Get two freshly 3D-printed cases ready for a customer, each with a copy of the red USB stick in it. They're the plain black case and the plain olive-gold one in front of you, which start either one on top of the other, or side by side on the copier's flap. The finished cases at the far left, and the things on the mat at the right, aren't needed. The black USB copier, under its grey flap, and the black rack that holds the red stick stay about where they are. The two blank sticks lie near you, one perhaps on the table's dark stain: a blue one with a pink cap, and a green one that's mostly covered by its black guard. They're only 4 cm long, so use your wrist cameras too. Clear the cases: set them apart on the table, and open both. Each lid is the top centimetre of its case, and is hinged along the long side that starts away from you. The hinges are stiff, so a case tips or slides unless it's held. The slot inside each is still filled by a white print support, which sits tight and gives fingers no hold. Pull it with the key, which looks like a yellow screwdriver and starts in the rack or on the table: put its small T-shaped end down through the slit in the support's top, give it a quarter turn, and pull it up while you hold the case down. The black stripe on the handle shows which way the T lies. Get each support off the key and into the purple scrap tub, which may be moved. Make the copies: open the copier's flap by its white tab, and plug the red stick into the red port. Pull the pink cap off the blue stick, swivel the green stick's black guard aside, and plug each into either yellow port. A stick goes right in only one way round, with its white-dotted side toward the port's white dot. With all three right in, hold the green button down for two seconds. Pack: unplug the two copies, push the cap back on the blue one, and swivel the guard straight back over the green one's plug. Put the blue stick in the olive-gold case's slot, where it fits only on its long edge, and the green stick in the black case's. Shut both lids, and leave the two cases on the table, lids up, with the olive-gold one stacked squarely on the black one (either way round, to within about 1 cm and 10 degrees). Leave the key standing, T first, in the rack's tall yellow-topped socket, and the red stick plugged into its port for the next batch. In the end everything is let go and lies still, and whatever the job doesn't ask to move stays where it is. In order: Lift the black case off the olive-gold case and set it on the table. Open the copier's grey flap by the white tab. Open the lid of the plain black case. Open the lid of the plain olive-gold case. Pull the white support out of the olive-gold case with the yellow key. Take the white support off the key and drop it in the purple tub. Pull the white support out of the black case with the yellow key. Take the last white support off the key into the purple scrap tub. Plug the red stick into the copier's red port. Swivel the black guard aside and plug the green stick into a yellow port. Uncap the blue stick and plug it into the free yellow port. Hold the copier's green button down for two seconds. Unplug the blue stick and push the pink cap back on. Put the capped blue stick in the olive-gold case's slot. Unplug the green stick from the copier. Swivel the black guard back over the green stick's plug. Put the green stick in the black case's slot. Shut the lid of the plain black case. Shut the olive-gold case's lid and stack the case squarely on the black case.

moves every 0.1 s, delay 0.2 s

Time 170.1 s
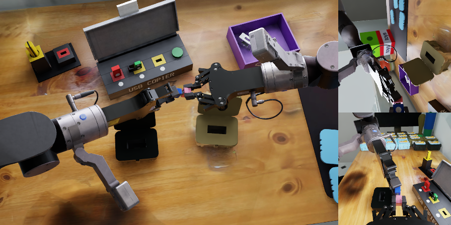C569 R507657325403523492492500600011e614612271 L502655324584528545469595498020e386603255

R492498498
R492497497
R500500500500500500491 L502499498
R500500500 L502499498
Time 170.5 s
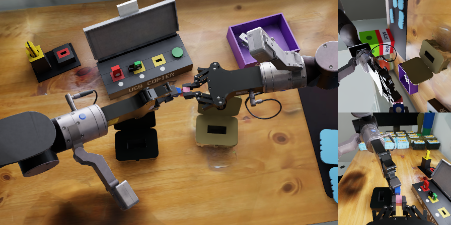C569 R507657326403524493493501600011e614612271 L501656325584529546469595498021e386603254

L502499498
L502499498
L502499498
R500500499 L502499498
R501500498500500501491 L502499498
R502500497501500502491 L502499498
R503501496
R502501498
